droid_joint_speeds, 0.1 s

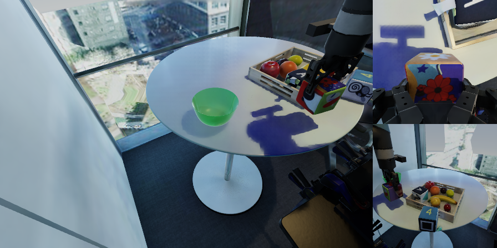R joints -198 -102 128 -116 -90 -9, 388 14 132, -1 0 -100, -16 -99 0, 67. Camera 150 525 463, 66 -24 -72, -42 -90 -9

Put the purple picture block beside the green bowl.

[-0.05, -0.03, 0.08, -0.10, 0.01, -0.01, 0.69]
